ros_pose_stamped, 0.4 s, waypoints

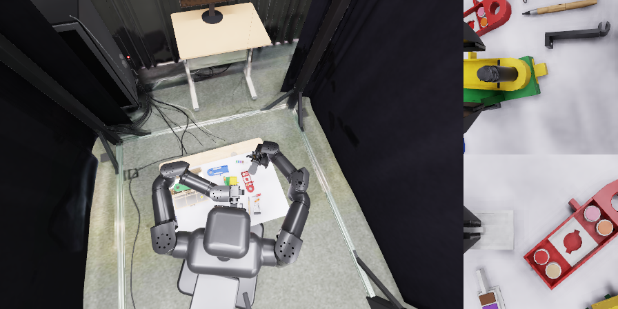R 519 -159 65, 1 0 -100, 31 95 0, 5. L 296 -15 130, 23 2 -97, -6 100 1, 58. Camera 66 -6 1294, 38 2 -92, 8 -100 2
right_pose: {position: {x: 0.5194, y: -0.1588, z: 0.0650}, orientation: {x: 0.159, y: 0.987, z: -0.001, w: 0.004}}
right_gripper: {position: 0.0053}
left_pose: {position: {x: 0.2964, y: -0.0152, z: 0.1300}, orientation: {x: -0.030, y: 0.993, z: 0.008, w: 0.116}}
left_gripper: {position: 0.0583}

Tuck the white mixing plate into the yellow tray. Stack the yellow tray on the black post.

right_pose: {position: {x: 0.5262, y: -0.1538, z: 0.0696}, orientation: {x: 0.220, y: 0.976, z: 0.002, w: 0.009}}
right_gripper: {position: 0.0000}
left_pose: {position: {x: 0.3088, y: -0.0016, z: 0.1466}, orientation: {x: 0.030, y: 0.994, z: 0.012, w: 0.108}}
left_gripper: {position: 0.0576}
